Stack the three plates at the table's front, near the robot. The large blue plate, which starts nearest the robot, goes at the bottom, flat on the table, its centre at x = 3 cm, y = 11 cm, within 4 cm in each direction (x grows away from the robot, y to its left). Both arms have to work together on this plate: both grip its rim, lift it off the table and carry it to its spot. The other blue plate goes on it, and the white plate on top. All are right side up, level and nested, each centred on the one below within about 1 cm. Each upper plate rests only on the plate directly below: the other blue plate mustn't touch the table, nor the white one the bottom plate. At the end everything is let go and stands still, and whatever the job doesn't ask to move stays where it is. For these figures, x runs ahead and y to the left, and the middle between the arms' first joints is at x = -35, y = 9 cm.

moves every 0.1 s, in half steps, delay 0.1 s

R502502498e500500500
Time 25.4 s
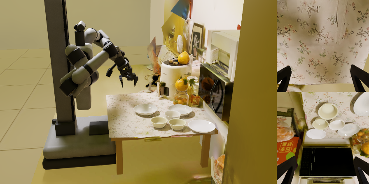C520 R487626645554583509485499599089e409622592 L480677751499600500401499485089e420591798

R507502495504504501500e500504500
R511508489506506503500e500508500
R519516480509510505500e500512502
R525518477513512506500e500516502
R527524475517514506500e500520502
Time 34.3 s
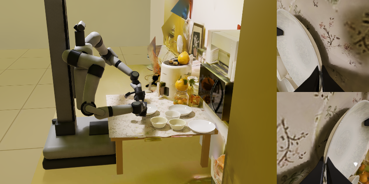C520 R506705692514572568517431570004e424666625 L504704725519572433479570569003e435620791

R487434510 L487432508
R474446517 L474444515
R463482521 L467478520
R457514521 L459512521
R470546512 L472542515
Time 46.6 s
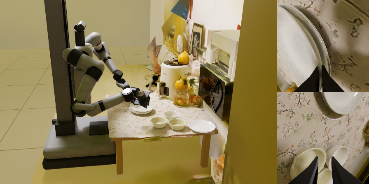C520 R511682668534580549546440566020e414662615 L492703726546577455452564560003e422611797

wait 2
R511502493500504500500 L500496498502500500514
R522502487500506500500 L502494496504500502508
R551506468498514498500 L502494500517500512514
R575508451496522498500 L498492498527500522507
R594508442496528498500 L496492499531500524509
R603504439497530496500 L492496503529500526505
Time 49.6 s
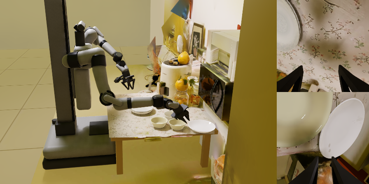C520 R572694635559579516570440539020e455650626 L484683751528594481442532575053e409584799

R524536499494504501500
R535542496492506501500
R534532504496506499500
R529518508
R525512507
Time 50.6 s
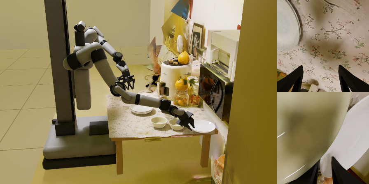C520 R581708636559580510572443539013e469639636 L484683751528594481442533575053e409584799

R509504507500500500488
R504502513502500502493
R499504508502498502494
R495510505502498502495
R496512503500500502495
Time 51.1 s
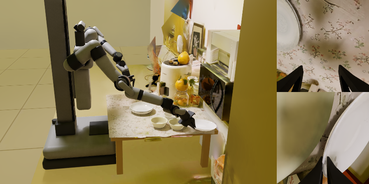C520 R584706637561579510570441540006e474633641 L484683751528594481442533575053e409584799

R496512503499500504495
R494512501
R494510497
R494512497
R494512499
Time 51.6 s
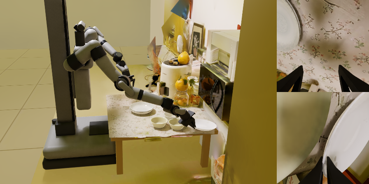C520 R584706638561579510570441539005e474633642 L484683751528594481442533575053e409584799

R494512497
R494510499
R494510497
R494510497e497500490
R494510497e497500490
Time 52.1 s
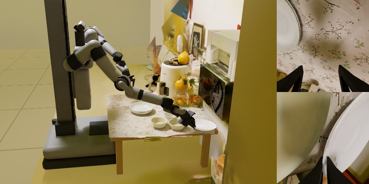C520 R584706638561579510570441539005e473635642 L484683751528594481442533575053e409584799

R494510497e497500490
R494510497e497500490
R494506497
R494502497500500500495
R494486499503500494495
R496472498507500489495
R488460498512500481496
R492440497513502477500
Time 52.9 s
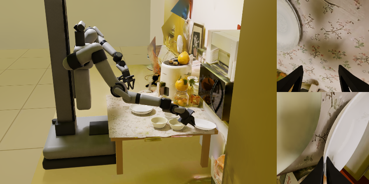C520 R582703638563576513568437538003e464647642 L484683751528594481442533575053e409584799

R469430504511502479500
R449422518508500483500
R429430531506498489497
R417450536505496493497
R413458551505490493497
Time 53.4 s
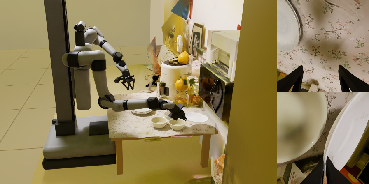C520 R565692643568572516563432537003e445664645 L484683751528594481442533575053e409584799

R413466563503484494497e416540511
R414472576503480494497e421532506
R417470584503476494497
R415472580501478494497
R415474582501478494497
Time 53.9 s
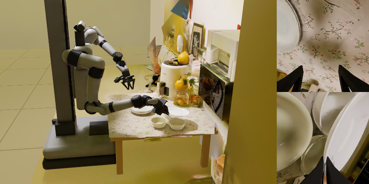C520 R541691659563573526558433546003e424673649 L484683751528594481442533575053e409584799

R414472586503476494497
R415474582503476494497
R415474582503476494497
R412474585505476495497
R451476552505486495497e459498487 Le500500500
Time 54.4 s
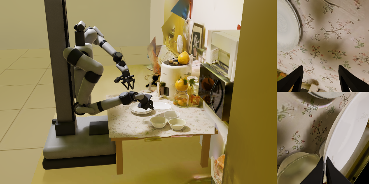C520 R517690680556573539548433556003e408675652 L484683751528594481442533575053e409584799

R490478517503496494497e488496470 Le500500500
R491476521503494494497
R492470527505492491497e501504571 Le500500500
R499470520505494491497e504504561 Le500500500
R512474502507504495497e505500509 Le500500500
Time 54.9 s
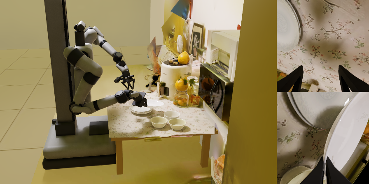C520 R511690685553573542545433559003e402675654 L484683751528594481442533575053e409584799

R512478500505502495497e503500464 Le500500500
R512474504503498492497e505498460 Le500500500
R516470504503498490497e509498465 Le500500500
R512474504503500492497
R504488502
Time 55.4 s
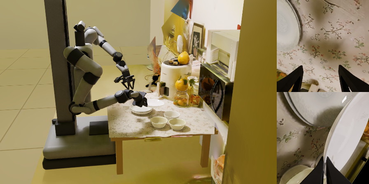C520 R512688685555572542544432558003e402675653 L484683751528594481442533575053e409584799

Re498498482
Re497498475
Re499498478
Re499498480
Re499498480
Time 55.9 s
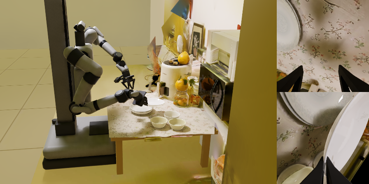C520 R513687685556571543544431558003e403675652 L484683751528594481442533575053e409584799

Re499498480
Re501498480
Re501498480
Re501498480
R498500502500496500497
R497500506500490500497
R490502515500478500497
R486504516498468500497
R481506520498458502497
R481506522496452501497
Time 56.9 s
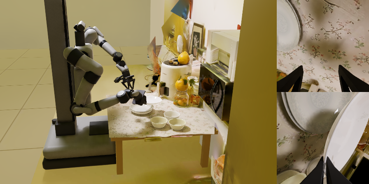C520 R509686690545570555531430564003e407674646 L484683751528594481442533575053e409584799

R481506524496450499497e559486447
R481508524496452498497e560484453
R481516522498462500497
R481520522498470500497
R488520515500484500497
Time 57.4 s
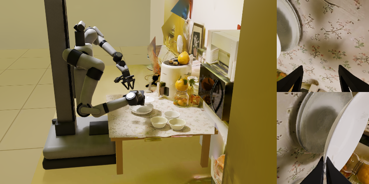C520 R504689696524571566505431572003e418671635 L484683751528594481442533575053e409584799

R495518507500494500497
R498512504
R498504504
R498502504
R498502504
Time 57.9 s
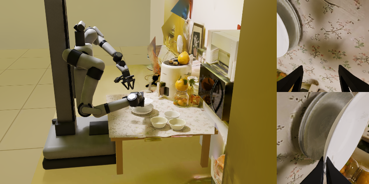C520 R503691696522571566503431573003e419671635 L484683751528594481442533575053e409584799

R498504504
R498504504
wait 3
R502506502
R503514504
R505528505
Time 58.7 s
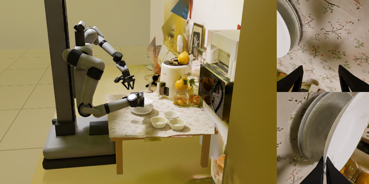C520 R503693697522571567503431572003e419672637 L484683751528594481442533575053e409584799

R509536507
R507534507
R505526505502500498497e501498492
R502518502e499494476
R499518494
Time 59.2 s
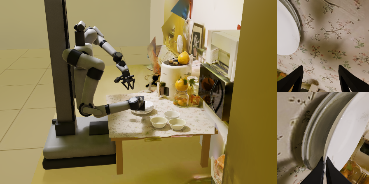C520 R504700699522569570503428570003e419673640 L484683751528594481442533575053e409584799

R501512492
R501510492
R501508492
R501508492
R501510492
R501508494
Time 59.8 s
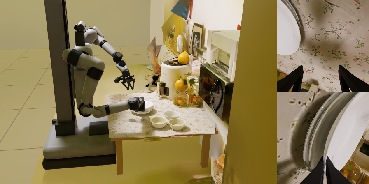C520 R504700699522569569502429570003e419672639 L484683751528594481442533575053e409584799

R501504496
R501504496
R501504496
R501504496
R500502498
R503502494
R503502490
R503496494494500501514
R502492502490500501509e510488469
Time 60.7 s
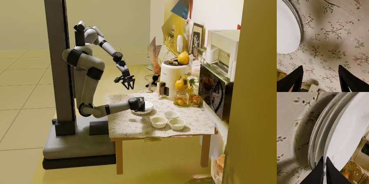C520 R504702697522572566503432573005e421671637 L484683751528594481442533575053e409584799

R501488506470500500515e521482462
R499486508452498500508
R501486504447498501508
R504488501451498502500
R504488497472498500500
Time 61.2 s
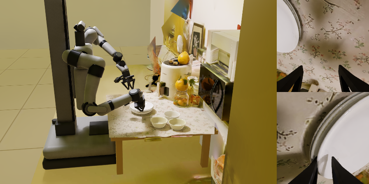C520 R504702697519593532504467594021e427667630 L484683751528594481442533575053e409584799

R505488491488500498500e527472463
R504490486e519470450
R503490480
R501480480
R501472478
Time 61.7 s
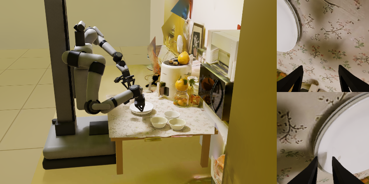C520 R504700693520595526504473596022e432661622 L484683751528594481442533575053e409584799

R500452466504500499509e514452437
R502436450504500499509e519432418
R511426431500498498521
R509430431502498498516
R503446446502498500517
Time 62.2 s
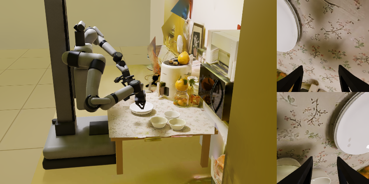C520 R506686679520595525505473596045e433650608 L484683751528594481442533575053e409584799

R499460464502498500509e502442454
R491480489504496501505e502462472
R498490500
R499494508
R498492512506500501500
